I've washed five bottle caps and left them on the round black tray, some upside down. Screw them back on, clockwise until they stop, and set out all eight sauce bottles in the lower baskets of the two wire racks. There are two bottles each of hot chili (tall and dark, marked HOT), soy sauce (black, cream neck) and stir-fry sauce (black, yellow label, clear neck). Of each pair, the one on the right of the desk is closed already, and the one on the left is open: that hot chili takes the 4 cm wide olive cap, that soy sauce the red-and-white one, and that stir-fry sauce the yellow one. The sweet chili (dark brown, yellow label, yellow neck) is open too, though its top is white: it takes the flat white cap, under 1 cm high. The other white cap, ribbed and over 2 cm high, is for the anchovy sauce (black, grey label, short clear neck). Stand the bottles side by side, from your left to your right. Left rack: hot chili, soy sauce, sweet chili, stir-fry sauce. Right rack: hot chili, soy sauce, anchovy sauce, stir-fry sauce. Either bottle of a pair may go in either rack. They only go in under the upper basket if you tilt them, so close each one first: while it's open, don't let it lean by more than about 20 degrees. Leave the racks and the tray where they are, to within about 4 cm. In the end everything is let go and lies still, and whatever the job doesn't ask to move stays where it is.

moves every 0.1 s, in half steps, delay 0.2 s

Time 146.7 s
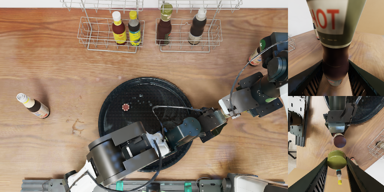C571 R568665302500600502457498590042 L568703303587526542544498410053

R485534507499492498500
R493534498494496499500
R494524492493498498500
R493518495
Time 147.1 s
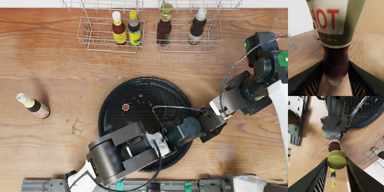C571 R565667303500600503453497588042 L568703303587526542544498410053

R493516495
R493516495
R493516495
R497514497
R499508498
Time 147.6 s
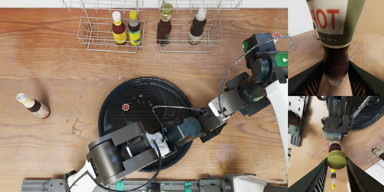C571 R564668303500600502452498588042 L568703303587526542544498410053

R502506499
hold
hold
hold
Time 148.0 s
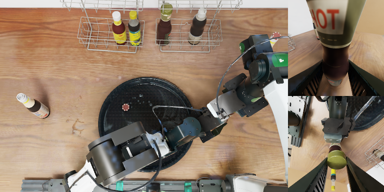C571 R564669303500600501452499588042 L568703303587526542544498410053

hold
R502504496503498500500
R504508492
R504512489
R505510493
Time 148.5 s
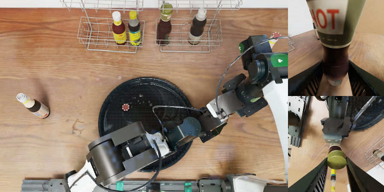C571 R564671302500600500452500588042 L568703303587526542544498410053

R505510496506498501500
R503512497
R502508499
R502510496
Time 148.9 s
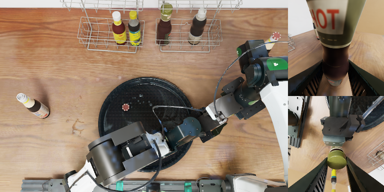C571 R564674302501600501452499588042 L568703303587526542545497411053

R502510496501530502500
R502510496500562503500
R502510496497558503500
R502510496497540503500
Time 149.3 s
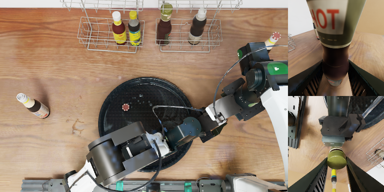C571 R564674302501600504460497592042 L568703303587526542545497411053

R503510497497490503500
R502510499497448500500
R500510497497448500500
R500510497497462500500
